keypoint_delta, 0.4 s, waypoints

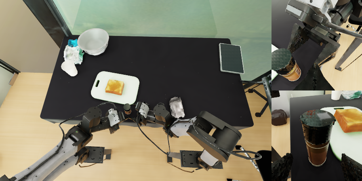R -24 751 192, -89 33 32, 34 2 94, 76. L -55 694 141, 84 45 29, 33 -2 -94, 0. Camera 805, -1 92 39, 100 1 0

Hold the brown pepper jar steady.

R480499509500491511495490494 L504503513502496503502496503
